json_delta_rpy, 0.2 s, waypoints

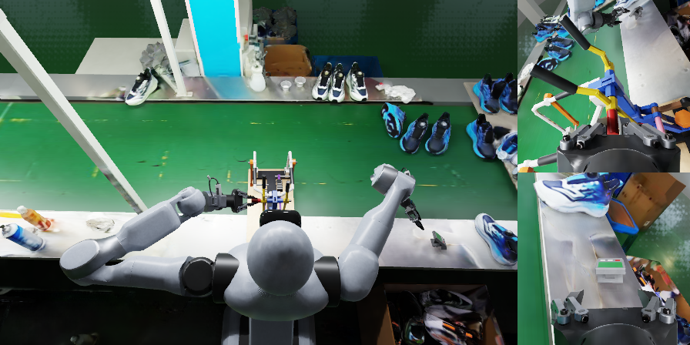R 347 -683 80, -56 -64 -53, -81 29 50, 80. L 353 69 268, 32 -75 -58, -88 -1 -47, 16. Camera -192 33 1330, 54 2 -84, 3 -100 -1

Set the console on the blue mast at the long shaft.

{"right": {"position": {"x": -4.0, "y": -9.4, "z": 0.9}, "rotation": {"roll": -1.5, "pitch": 0.7, "yaw": 0.6}}, "left": {"position": {"x": -0.2, "y": 0.2, "z": 0.0}, "grip": 0.00}}
